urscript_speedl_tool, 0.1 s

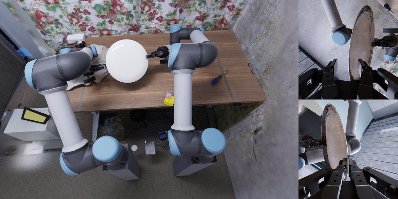R -24 746 737, -75 -31 -59, 63 -59 -50, 4. L -287 749 662, 94 -33 -10, 28 58 76, 41. Camera 968, -2 87 50, 100 2 0

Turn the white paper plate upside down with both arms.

speedl(in_tool([0.016, -0.025, 0.000, 0.13, 0.02, 0.30]), a=5) # right
rq_move(254) # right
speedl(in_tool([-0.007, -0.021, -0.050, 0.03, 0.11, 0.10]), a=5) # left
rq_move(101) # left
